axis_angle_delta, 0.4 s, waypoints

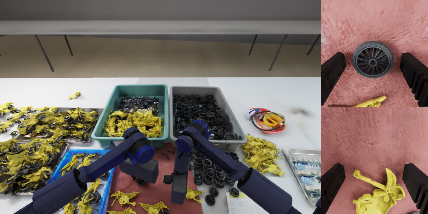R 591 -66 20, 0 0 -100, 99 -17 0, 52. L 629 84 17, 1 -1 -100, -34 -94 1, 51. Base. Camera 326 0 653, 78 1 -63, 1 -100 0

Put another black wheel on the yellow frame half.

right position: -0.1 0.0 -0.3; rotation: -0.24 0.96 -0.11 0.2; gripper: 5.2
left position: 0.0 0.0 -0.1; rotation: -0.96 -0.28 -0.09 0.8; gripper: 4.5
base: -0.1 0.0 0.0
